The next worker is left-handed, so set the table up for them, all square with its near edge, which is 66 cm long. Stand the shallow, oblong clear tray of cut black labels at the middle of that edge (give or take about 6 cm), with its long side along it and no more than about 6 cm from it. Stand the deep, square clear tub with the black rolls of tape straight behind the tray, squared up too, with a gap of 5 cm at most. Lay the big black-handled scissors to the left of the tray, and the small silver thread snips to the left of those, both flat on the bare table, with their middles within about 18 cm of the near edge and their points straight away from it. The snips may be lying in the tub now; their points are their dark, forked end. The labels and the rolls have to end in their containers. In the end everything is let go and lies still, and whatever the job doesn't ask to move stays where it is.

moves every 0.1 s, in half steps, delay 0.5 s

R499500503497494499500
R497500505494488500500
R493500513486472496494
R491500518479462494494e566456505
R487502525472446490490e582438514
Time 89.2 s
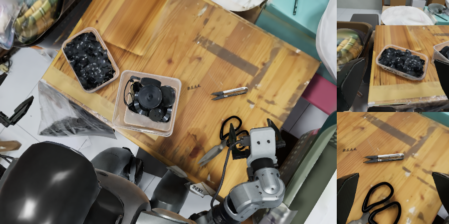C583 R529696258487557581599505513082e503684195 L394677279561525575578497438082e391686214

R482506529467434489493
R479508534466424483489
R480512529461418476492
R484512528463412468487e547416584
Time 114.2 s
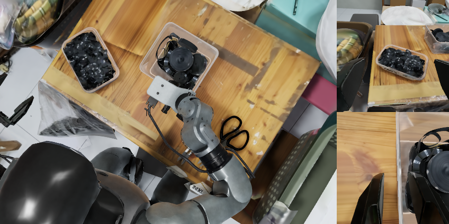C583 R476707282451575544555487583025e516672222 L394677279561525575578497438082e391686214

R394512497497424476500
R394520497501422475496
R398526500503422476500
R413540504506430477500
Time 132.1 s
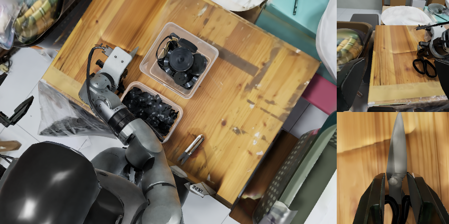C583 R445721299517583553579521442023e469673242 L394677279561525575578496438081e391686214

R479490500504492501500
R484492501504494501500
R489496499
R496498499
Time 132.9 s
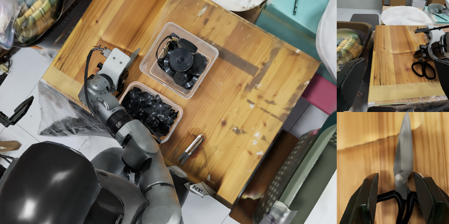C583 R444722299516582555580522444038e467672242 L394677279561525575578496438081e391686214

R504484499503500497500 L504500501502504499500
R506468498508502493500 L510500499503508497500
R518434503515500489500 L523500499503518497500
R530408508520500483500 L534500500503524497500e483486493
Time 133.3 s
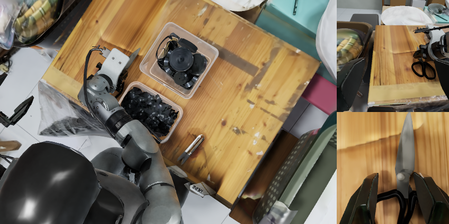C583 R443722299516582556580522444038e467672241 L394677279561525575578496438081e391686214

R554396513525494480500 L550498499502536499500e472480496
R567398513525488480500 L562498498501546497500
R594426513527484479500 L576496495500558500493
R605452507525480480500e599520474 L583500491498564501493
R620476501522474483500e612520451 L592502486496572508492e452468548
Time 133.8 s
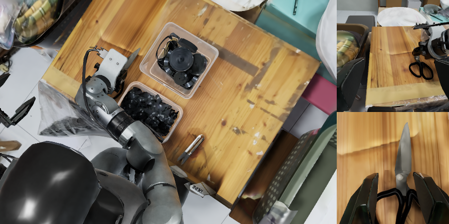C583 R445715299520578560581521445038e471674241 L396677279565523572574497433081e391686215

R630478502524472484500 L597504483495578510495e450460562
R644478493521470485500 L606502476496586514493
R641478483517466488500 L607502473496588514495
R640480471512464492500 L609504466498592521493
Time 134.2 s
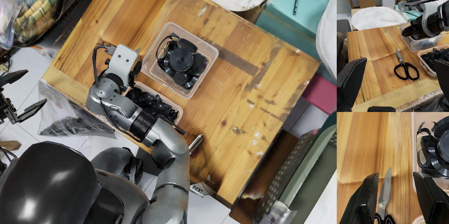C583 R460701301526565572587517453038e486675241 L407677279583524551553498415077e385683218

R636480464509464495500 L607510461500596527495e510438639
R627476457503466497500 L602514456506594532493e534436638
R626472455501468496500e546420411 L592516453506590532495
R616470454499472496500e528426427 L591518449511588530493
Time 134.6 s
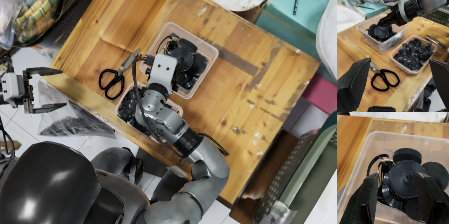C583 R485701299520554582595510470038e507675229 L424677277594533507508499400068e378676231

R616472454496476493500 L584524453519586534495
R601468460495480491500 L583526451529588533493
R587470465493484492500 L583524451537592531495
R566474477493492492500 L583538449543592524493
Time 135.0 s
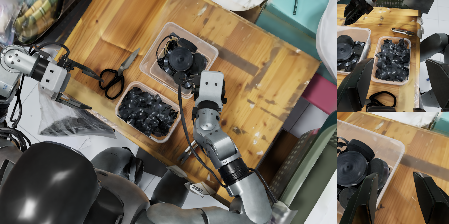C583 R508702289504555583600506492038e524663212 L444675272577548458451502413060e382667255

R554476485493496492500 L579552452547588517495
R537480497496500495500 L576572455548582506494
R530480501500502494500 L575582464553578496500
R525480505503504495500 L570594470553572488495e614500450
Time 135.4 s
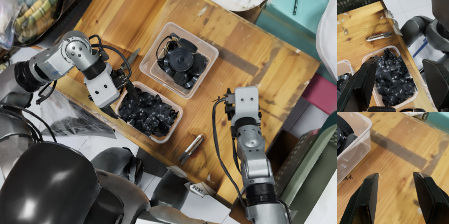C583 R524701279491561579600505508038e528651202 L462676262537566435412502453052e403658273

R523480506505504494500 L570600474553568482500e601502440
R523480507505506494500 L561604479548558479495
R523480507505506494500 L555604483543552478500
R517484507503504497500 L547590490537540478500
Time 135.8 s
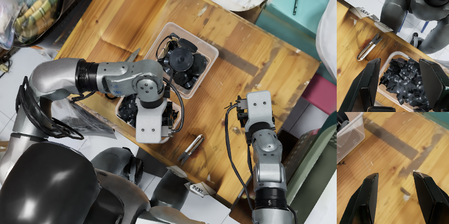C583 R529701275487566574599504513038e528647201 L476686250495583445400499508044e430649275

R511490503 L541580496533534479500
R506496500 L530556503526522482500
R501496502 L523538507521516485500
L516516510512508490500
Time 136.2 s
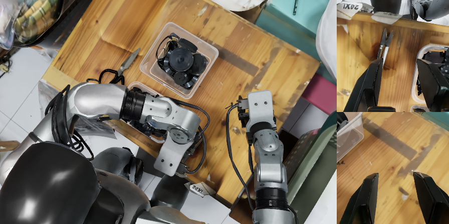C583 R530700275488566575599503513038e528647201 L487705241487595473412501547038e447652265

L511504509509504495500
L509496508
L507494508
L508494506
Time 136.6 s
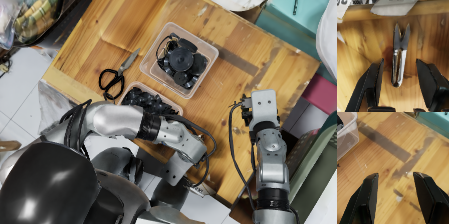C583 R532698276490565575599501512038e528646201 L492718238494599490422502563038e453657257

L508494506
L506494506
L504496505
L503498501
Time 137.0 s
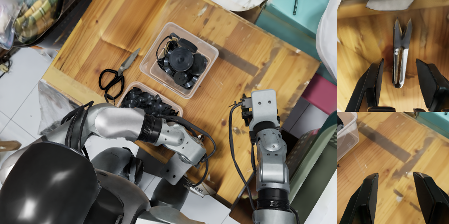C583 R532698276490565575599502512038e528646201 L493720238496600493424501565038e453658256

hold
hold
L503502501
L501506502
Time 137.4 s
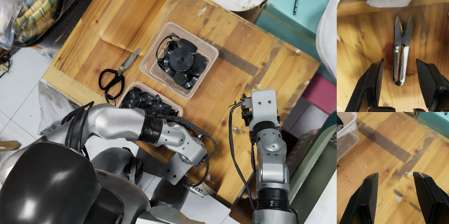C583 R532698276490565575599502512038e528646201 L493720239496600495424501565038e454658256

L501510502
L498512501
L496512501
L496512501
L496514501498502501500
L496516501
L496516501
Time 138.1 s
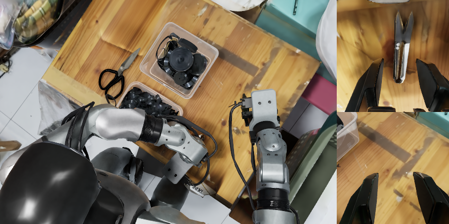C583 R532698276490565575599502512038e528646201 L494720239497600495424501565038e454658256

L496512501
L496512499
L496514499
L496516499
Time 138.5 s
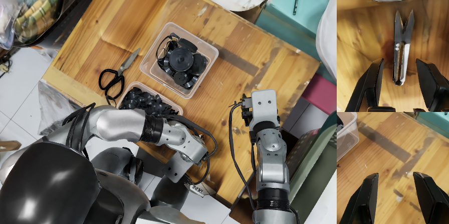C583 R532698276490565575599502512038e528646201 L494722240497600495424501565038e454658255

L496516499
L496512499
L496512499
L496514499
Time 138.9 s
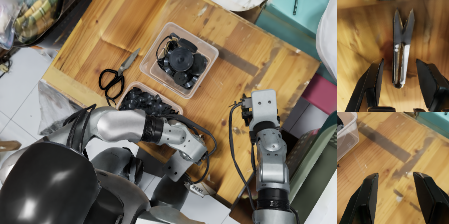C583 R532698276490565575599502512038e528646201 L494723240498600494424502565038e454659254

L496516499
L500500500
L500500500
L497500499
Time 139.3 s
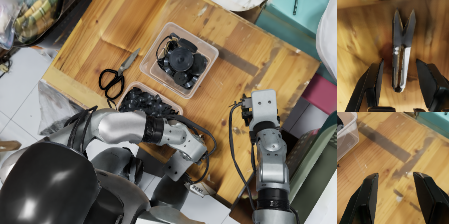C583 R532698276490565575599502512038e528646201 L494725240498600495424502565038e454660253

hold
L498500501500500500462
L498500501500500500462
L500500500500500500476
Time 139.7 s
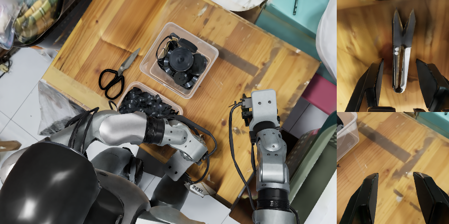C583 R532698276490565575599502512038e528646201 L494725240497600495425501566038e455661253

L500502500500500500483
L499502503502500499483
L498500501500500500483
L499490498
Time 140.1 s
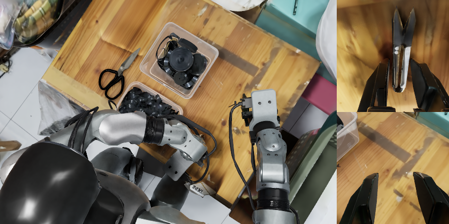C583 R532698276490565575599502512038e528646201 L494725240497600495425501566021e454660253

L500478500
L499464498
L500456492
L499468490
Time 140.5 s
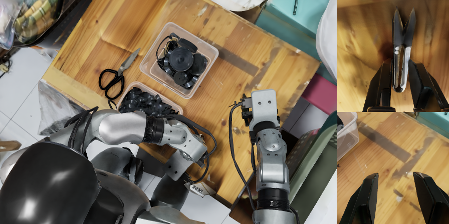C583 R532698276490565575599502512038e528646201 L494725240497600495425502566018e454660253

L501484489
L500494492
L501496496
L501496496
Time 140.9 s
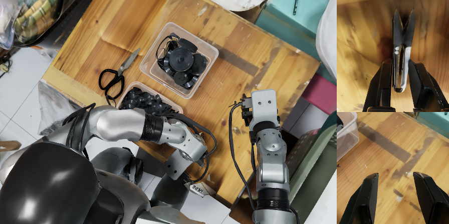C583 R532698276490565575599502512038e528646201 L494721241498600497425500566018e454658255

L501498496
L501498497
hold
hold
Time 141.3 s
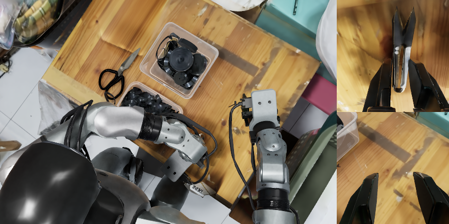C583 R532698276490565575599502512038e528646201 L494718241497600496425501566018e454656257

hold
hold
L500484500
L500466500
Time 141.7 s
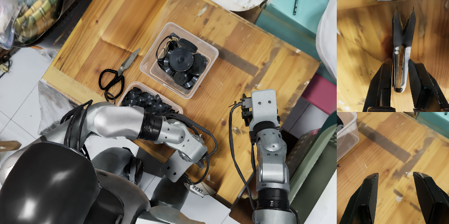C583 R532698276490565575599502512038e528646201 L494718240498600495425502566017e453656257

L497452499500498500490
L495446497498496501490
L487464504498486501490
L481482508498478501490
L472496519500466500490
L465500523500460500490
L456500533498448501490
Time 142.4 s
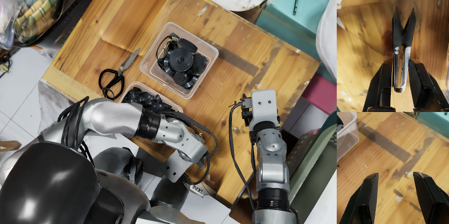C583 R532698276490565575599502512038e528646201 L494712241498600496424501565018e453653259

L450502534498442501490
L442502543497432499490e442492541
L439500546499428498490e438494536
L429502553500420500490
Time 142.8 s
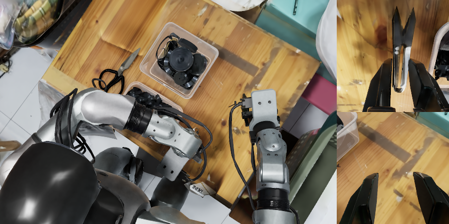C583 R532698276490565575599502512038e528646201 L491708245498600496415501553018e449650264

L425502557500414500490
L423500563500408500490
L422498566502404499490
L421498568502402499490
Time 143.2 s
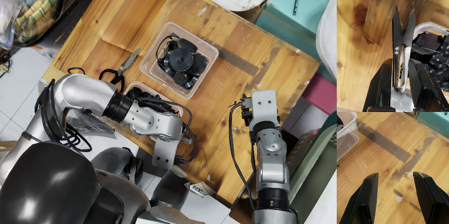C583 R532698276490565575599502512038e528646201 L482708253500600495402501518018e439650272

L418498573501400497490
L419496575503398497490
L419496577504396499490
L421494577504398499490
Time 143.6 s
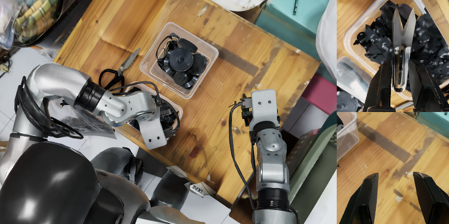C583 R532698276490565575599502512038e528646201 L467709265501600495407499464018e425650277

L418494582504398499490
L420494581504400499490
L424494578504404499490
L427494575504408499490
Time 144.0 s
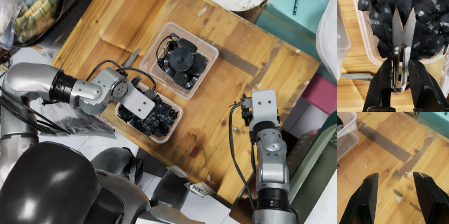C583 R532698276490565575599502512038e528646201 L451709278503600497445499416018e411653277

L426494573504412499490
L430496564502420499490
L436500556500426500490
L444498551502434499490
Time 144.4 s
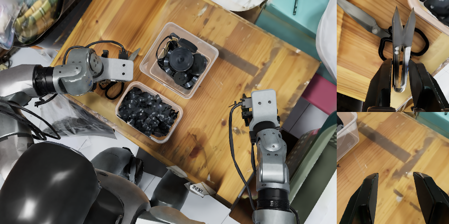C583 R532698276490565575599502512038e528646201 L437709291503600499503499400018e402656275

L449498545502440499490
L457502536502452499490
L462506533503460501490
L472526525503472501490
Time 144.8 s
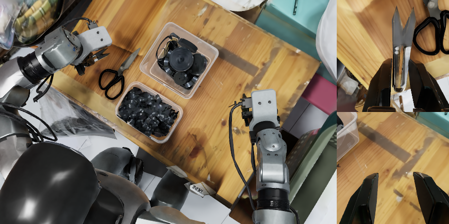C583 R532698276490565575599502512038e528646201 L424709302503600502552500414018e400656274

L478544524503482503490
L480562517504490505490
L481572512504496505490
L483560507504500505490
